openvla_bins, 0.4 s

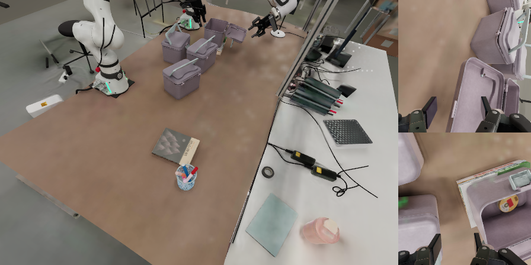R 26 -805 1339, 34 54 77, 51 -79 33, 51. L 405 -781 1429, -82 46 34, -55 -47 -69, 65. Camera 849, 8 -58 -81

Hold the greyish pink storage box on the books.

136 132 144 99 115 111 122 128 129 128 128 128 128 188
